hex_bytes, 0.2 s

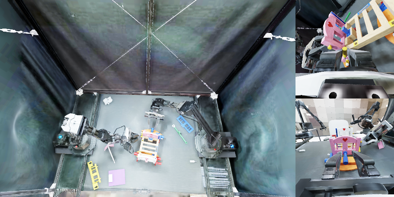R 58 1122 350, -19 0 -98, -98 0 19, 31. L -28 1131 294, 92 35 18, -13 71 -70, 10. Camera 1215, 2 88 47, 100 -2 0

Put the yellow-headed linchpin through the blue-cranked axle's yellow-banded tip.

8008008008008008007C97FC808805800800800FFF
